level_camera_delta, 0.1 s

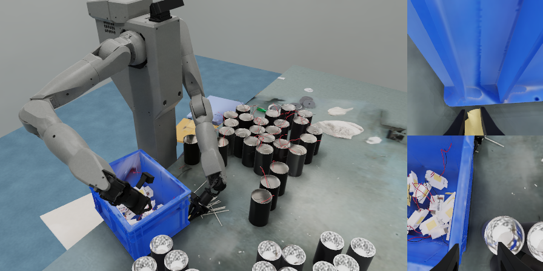R -212 882 832, 37 82 44, 75 1 -66, 35. L -65 1197 1056, -64 56 -52, -63 1 78, 14. Camera 1212, 0 56 83, 100 0 0

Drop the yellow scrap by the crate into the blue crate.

R500500500500500500501 L500505505502500499486
